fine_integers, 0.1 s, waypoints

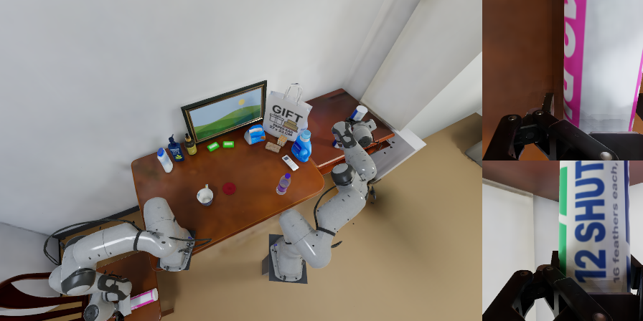R 838 -761 210, 89 -21 -40, 23 97 0, 67. L -351 635 -318, 0 0 -100, -91 -41 0, 89. Camera -197 -36 1244, 52 2 -85, 7 -100 2
83770,-76072,20964,2284,19726,-1548,6711,-35141,63500,-31828,26397,-17022,51,8880

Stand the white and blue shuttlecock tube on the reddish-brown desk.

83769,-76074,20964,2329,19783,-1524,5489,-35131,63518,-31825,26394,-17032,47,8880
